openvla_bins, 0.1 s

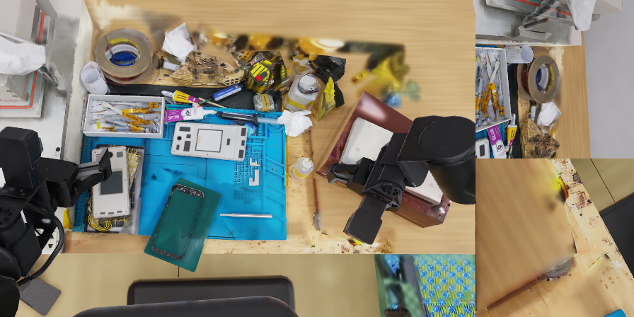R 245 71 829, -6 30 95, -88 -47 9, 107. L -273 -26 674, 10 -63 77, 99 15 -1, 107. Camera 852, 5 -27 -96

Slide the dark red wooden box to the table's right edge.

129 123 129 128 129 134 255 128 128 128 128 128 128 255
